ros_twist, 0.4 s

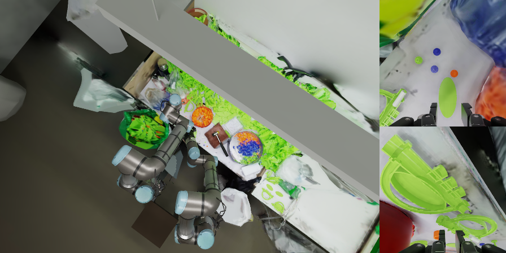R 552 305 37, 46 58 -67, -78 63 0, 17. L 622 432 49, 0 0 -100, 78 63 0, 35. Camera 454 199 1499, 7 5 -100, 57 -82 0

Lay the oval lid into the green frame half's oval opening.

right_twist: {linear: {x: 0.000, y: 0.000, z: 0.001}, angular: {x: 0.00, y: 0.00, z: 0.00}}
right_gripper: {position: 0.000}
left_twist: {linear: {x: -0.006, y: 0.008, z: -0.008}, angular: {x: 0.00, y: 0.00, z: 0.00}}
left_gripper: {position: 0.035}
